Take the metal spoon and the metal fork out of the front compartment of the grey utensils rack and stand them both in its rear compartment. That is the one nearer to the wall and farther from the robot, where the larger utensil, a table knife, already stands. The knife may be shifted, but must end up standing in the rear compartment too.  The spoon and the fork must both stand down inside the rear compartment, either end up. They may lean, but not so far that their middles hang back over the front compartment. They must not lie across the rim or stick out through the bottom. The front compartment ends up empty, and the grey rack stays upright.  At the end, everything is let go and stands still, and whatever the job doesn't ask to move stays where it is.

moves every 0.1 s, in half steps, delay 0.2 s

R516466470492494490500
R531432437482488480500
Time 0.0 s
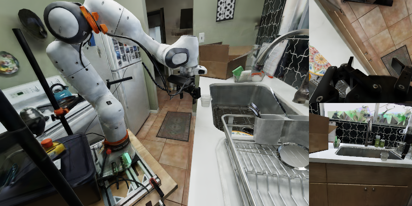C526 R536584419500600508438494578089e430476375

R544400410473484470500
R545380397470482468500
R540376389468480467500
R541378385467478469500
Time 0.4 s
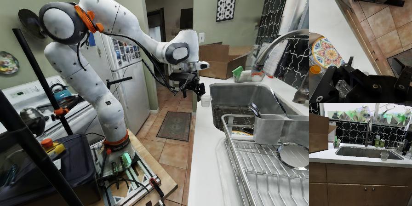C526 R543575409512599498434510575089e426477373

R536400391470478473460
R531422400470480475460
R531438409474482478460
R524458435480486483460
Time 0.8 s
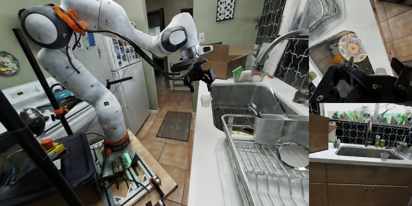C526 R549559393528595485431531565076e418478370

R527468435482486483468
R532474431482484480478
R537474417478484478489
R526482432482486483500
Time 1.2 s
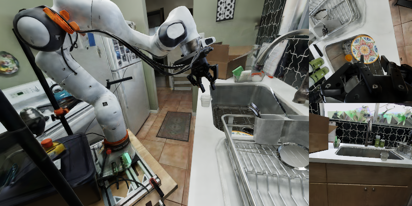C526 R554553383537590478431543558034e415479370

R526486429482486483500
R529490427483484481500
R532492419482484480500
R525496431484486484500
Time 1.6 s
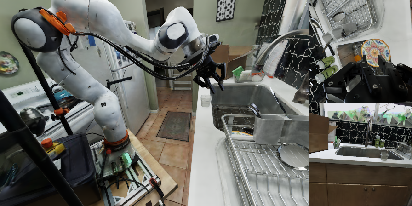C526 R560551373547584472432554550033e414479370

R521496441486486485500
R522498450487488487500
R522498455488488488500
R519500460489490491500
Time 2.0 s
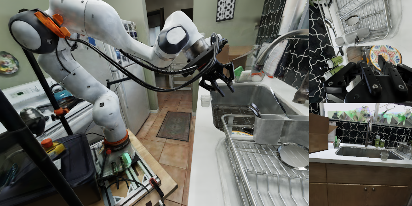C526 R564550363555577469435563542033e413479371

R518500466491490492500
R515500471491492492500
R513500475492492493500
R512500477494494494500
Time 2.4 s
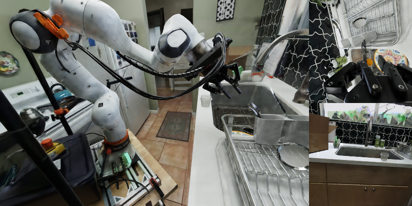C526 R566549358559574467437568537033e414479372

R511500478494494494500
R511500478494494494500
R508500482495496497500
R505502487
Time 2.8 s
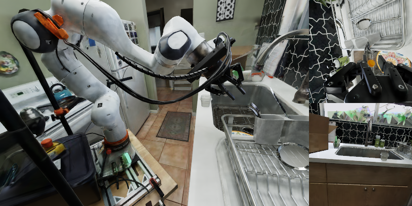C526 R568549355562571467438570534033e415478372

R502502492
R503500495
R503498495
R503498495
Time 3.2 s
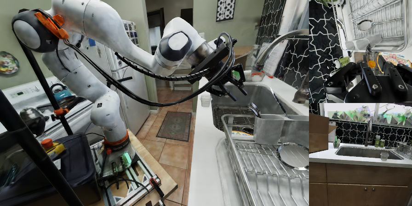C526 R568550354562571466437570534033e415478372

R503498495
R502500497
hold
hold
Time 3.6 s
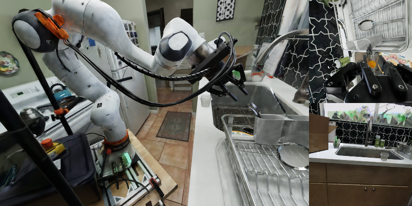C526 R568549353563570466438571533033e416478373

hold
hold
R515514490
R528526484500502500500
R538536479
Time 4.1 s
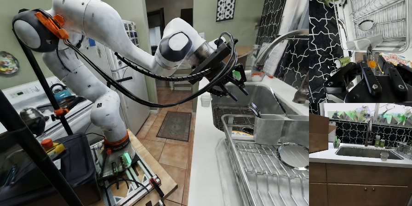C526 R569549353563570466438571532033e417478373

R536530482
R537524485
R535518488501506498500
R532516489502506497500
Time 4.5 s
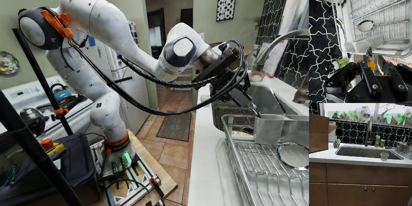C526 R572555351562571467436571531033e422477374

R529512490502506497500
R527512490502506497500
R526510492502506497500
R523510493502506497500
